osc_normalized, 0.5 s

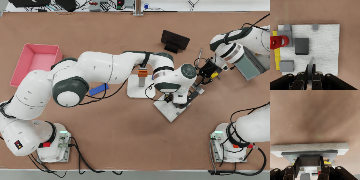R 335 -370 37, -46 53 -71, -75 -66 1, 45. L 205 -188 103, -1 -1 -100, -65 76 0, 8. Camera -96 30 1036, 36 0 -93, 0 -100 0

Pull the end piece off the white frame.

[0.034, -0.039, -0.001, 0.000, 0.000, 0.000, 0.90, 0.002, 0.005, -0.001, 0.000, 0.000, 0.000, 1.00]
